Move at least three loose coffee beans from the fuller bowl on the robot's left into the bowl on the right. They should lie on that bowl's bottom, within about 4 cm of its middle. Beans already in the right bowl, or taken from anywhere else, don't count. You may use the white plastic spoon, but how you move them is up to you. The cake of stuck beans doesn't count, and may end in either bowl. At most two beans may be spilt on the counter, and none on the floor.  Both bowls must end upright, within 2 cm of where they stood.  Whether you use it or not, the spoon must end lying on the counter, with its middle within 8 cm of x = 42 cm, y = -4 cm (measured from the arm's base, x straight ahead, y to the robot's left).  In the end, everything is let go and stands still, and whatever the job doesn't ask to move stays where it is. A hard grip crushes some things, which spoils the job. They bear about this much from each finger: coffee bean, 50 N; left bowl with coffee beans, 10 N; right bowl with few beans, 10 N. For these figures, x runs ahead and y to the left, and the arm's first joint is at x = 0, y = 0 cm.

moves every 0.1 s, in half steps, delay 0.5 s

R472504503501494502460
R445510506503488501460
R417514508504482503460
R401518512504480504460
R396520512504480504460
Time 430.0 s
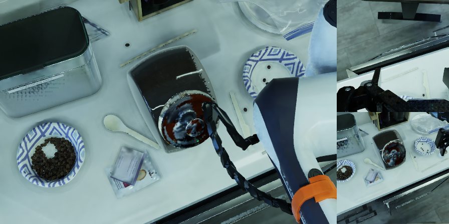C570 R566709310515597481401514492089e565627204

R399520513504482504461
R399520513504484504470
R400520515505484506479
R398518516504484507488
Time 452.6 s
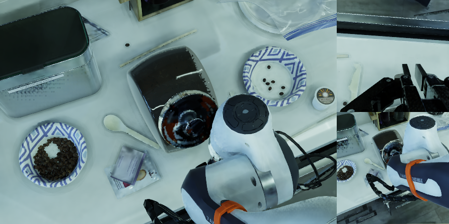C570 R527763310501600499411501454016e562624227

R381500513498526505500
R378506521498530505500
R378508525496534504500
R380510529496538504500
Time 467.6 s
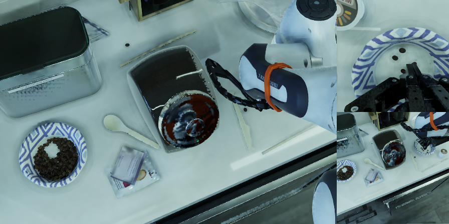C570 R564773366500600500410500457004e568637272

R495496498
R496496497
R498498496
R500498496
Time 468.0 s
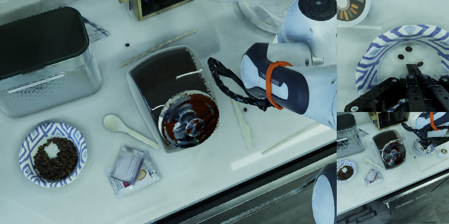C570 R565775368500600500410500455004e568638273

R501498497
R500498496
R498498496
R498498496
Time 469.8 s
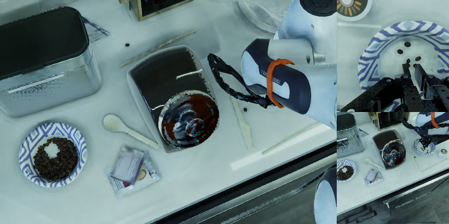C570 R564769368500600501411500455015e568636269

R451490399499506498500
R450492404502506499500
R449492407504506500500
R447494408504506500500
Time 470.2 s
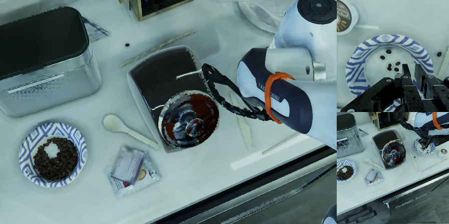C570 R559764356499600500412499453015e566631259

R446492411504506500500
R442492413504508500500
R442492415504508500500
R439492419504506500500
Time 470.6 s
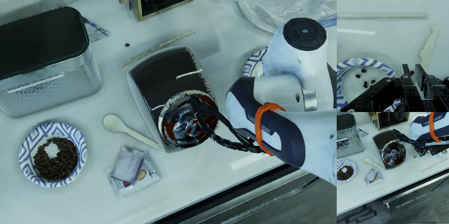C570 R552763342500600498412499453015e565627249

R435492421504506500500
R431490425505506502500
R428490429505506502500
R425490435505506502500
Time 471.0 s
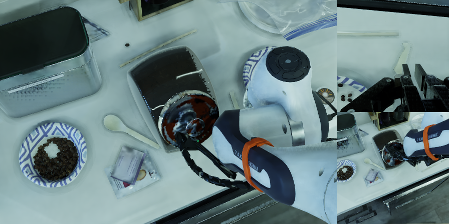C570 R544763330500600498412500453015e563625240

R422492439503506501500
R417492446503506501500
R412492450503506501500
R409494456503506501500
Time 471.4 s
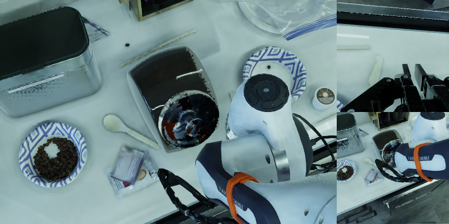C570 R535763318501600498411500453015e562624231

R404494461503506501500
R400494470502506504500
R396494481502506504500
R391494492502500504500
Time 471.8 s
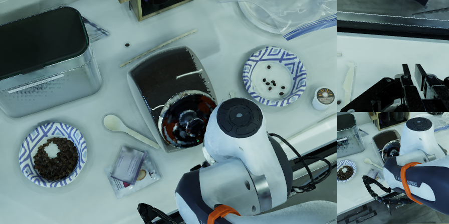C570 R524763309501600499411500454015e561624226

R386498499499496503500
R382502506497486504500
R380506511496478502500
R381508517496470502500
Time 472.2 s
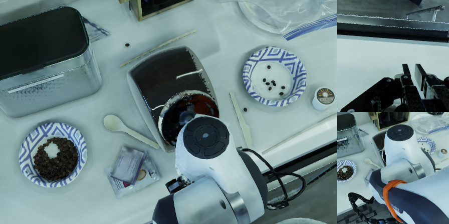C570 R512763303501600500411501454015e559624225

R380508520496464500500
R382508524496458500500
R383508525496452500500
R386510528495448498500
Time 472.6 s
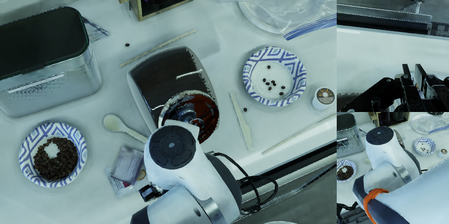C570 R498761302500600502415501447015e557624228

R387510530494446496500
R388510532494444496500
R387510533494444496500
R387510534494446496500
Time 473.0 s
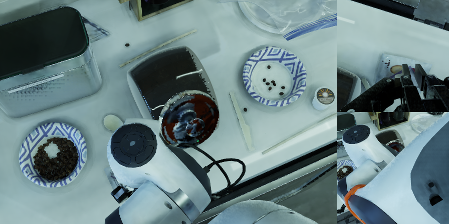C570 R483761304499600503427501432015e553626238

R390510535495446498500
R388512536495450498500
R395512535496454497500
R419512530496466496500
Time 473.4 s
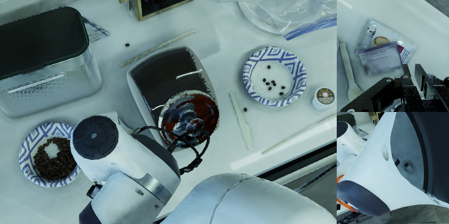C570 R469761307499600503448502415015e549629248

R426514526496472496500
R437514525496478496500
R440512523498480496500
R446512523498482496500
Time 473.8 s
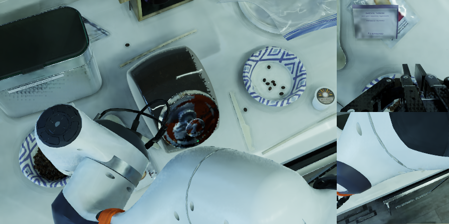C570 R455761311498600502471501404015e544634258

R460512518498488496500
R470518515498492496500
R478524513500494496500
R481528512500494496500
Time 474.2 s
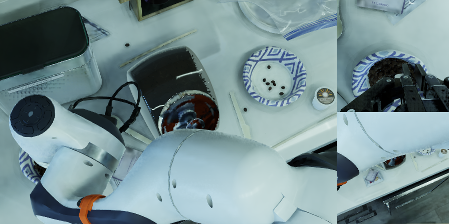C570 R446761314498600501482500402015e540638264

R483530511500494496500
R483530511500494496500
R484530513500496496500
R486524512
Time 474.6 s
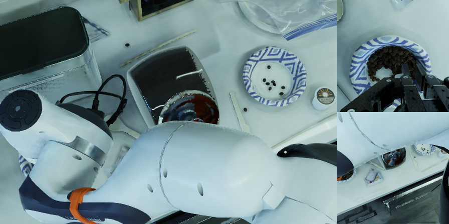C570 R442762315498600500487500401015e538641267

R487518513
R489514514
R491512513
R493512513
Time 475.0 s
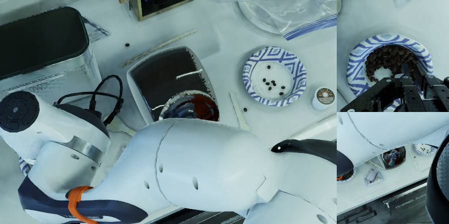C570 R441765315498600500489499401015e537642269

R493512513
R494510510
R494508505
R497504504
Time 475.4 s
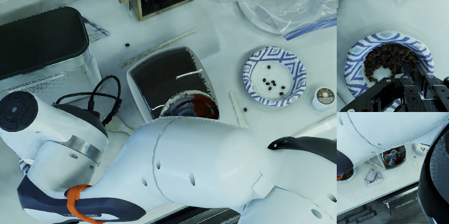C570 R440765315498600499489499401015e536643270

hold
hold
R502498499
R504498498
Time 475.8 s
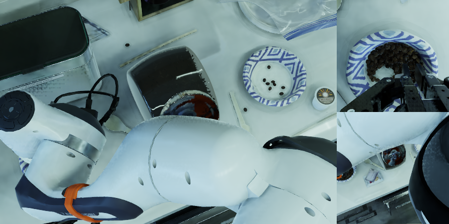C570 R439767316500600500490500401015e535644270

R504498498
R503498496
R503498496
R503498496
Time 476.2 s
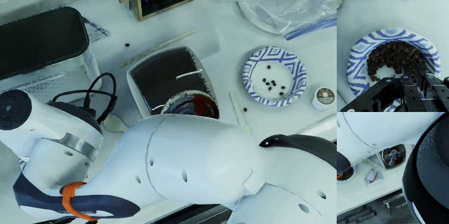C570 R439767317500600500490500401015e534645271

R503498496
R506510499
R511520499
R511522499
R509528500
R503528501501500502500
R498528501
R495528503
R492528502
R492526502
R490524503
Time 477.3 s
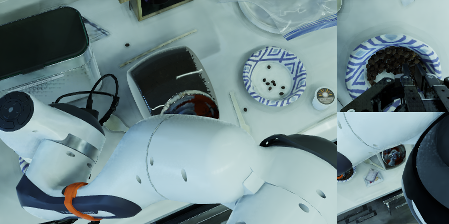C570 R441770316502600499490500400015e534646271

R490520503
R490518503
R489514501503502505500
R489512501503502505500
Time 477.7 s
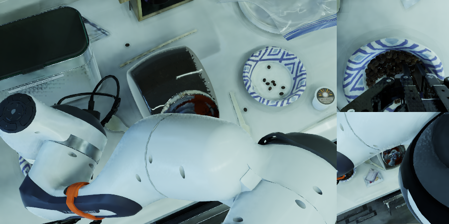C570 R442772316502600499491499400015e533646272

R489510501
R492510502
R492510502
R494510501
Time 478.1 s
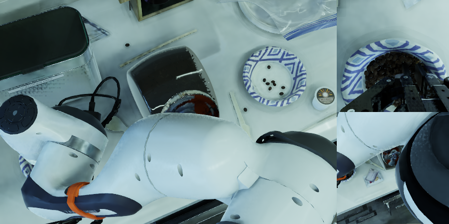C570 R442774316502600499491499400015e533647273

R496506500
hold
hold
hold
